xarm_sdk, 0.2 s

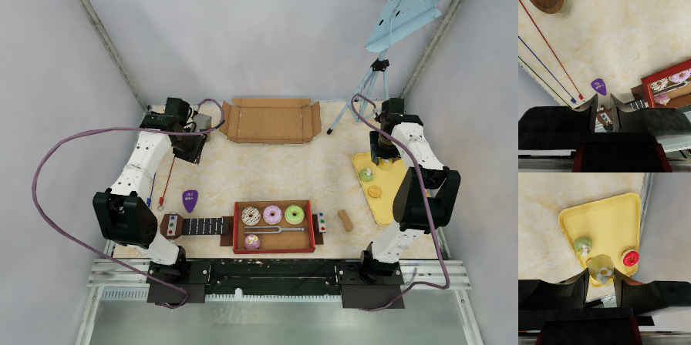R 355 -394 132, 29 -26 -92, -8 -96 25, 45. L 330 256 189, 34 -15 -93, -42 -91 0, 24. Camera -162 0 960, 50 4 -87, 1 -100 -4
right.set_servo_cartesian([354.5, -393.8, 131.5, 164.8, -17.4, 0.0])
right.set_gripper_position(424)
left.set_servo_cartesian([329.6, 255.5, 188.6, -179.9, -21.7, -24.6])
left.set_gripper_position(227)

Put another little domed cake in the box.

right.set_servo_cartesian([328.9, -363.0, 143.8, 163.1, -19.4, -0.2])
right.set_gripper_position(388)
left.set_gripper_position(226)
